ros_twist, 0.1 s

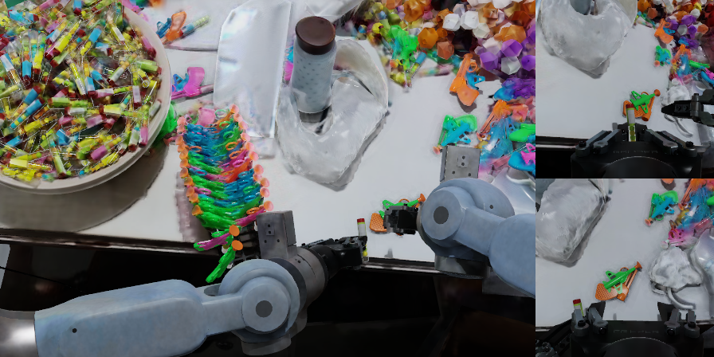R 575 -157 74, 38 2 -92, -5 -100 -4, 72. L 557 -76 50, 58 -47 -67, -8 -85 52, 10. Camera 112 24 1093, 46 4 -89, 9 -100 0

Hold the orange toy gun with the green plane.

right_twist: {linear: {x: -0.002, y: 0.034, z: -0.014}, angular: {x: -0.02, y: 0.07, z: -0.28}}
right_gripper: {position: 0.072}
left_twist: {linear: {x: -0.052, y: -0.010, z: 0.002}, angular: {x: -0.31, y: -0.22, z: -0.14}}
left_gripper: {position: 0.000}
